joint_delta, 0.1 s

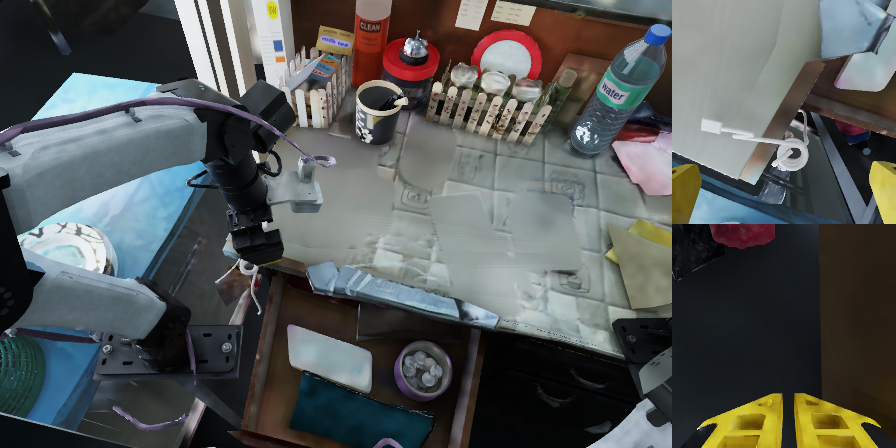R joints 121 149 107 -40 16 45, -214 52 -97, 17 25 -95, 95 -29 10, 6. L joints -37 72 51 -62 6 41, 162 255 103, 3 -16 -99, -98 -20 0, 91. Camera -190 165 651, 54 -3 -84, -3 -100 2

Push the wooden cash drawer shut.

R500506510486514509499 L500500500500500500501
